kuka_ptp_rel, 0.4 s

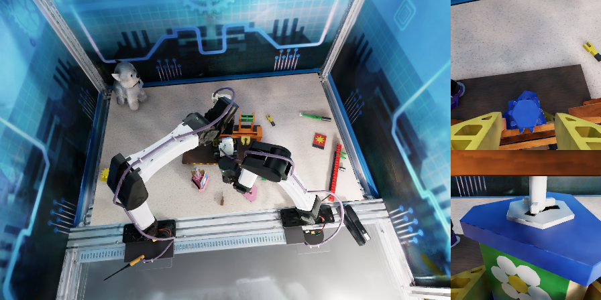R joints 58 128 43 78 56 6, 343 -11 67, 100 5 -8, 5 -100 0, 54. L joints -51 100 91 -42 -23 -28, 339 -13 227, 67 -21 -71, -27 -96 3, 37. Camera -185 9 982, 46 -2 -89, -9 -100 -2

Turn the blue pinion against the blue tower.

R: PTP_REL {A1 0.00, A2 0.00, A3 0.00, A4 -0.09, A5 0.00, A6 0.00}
R: GRIP(13.7)
L: PTP_REL {A1 0.54, A2 1.27, A3 -0.20, A4 0.78, A5 0.08, A6 0.16}
L: GRIP(37.6)
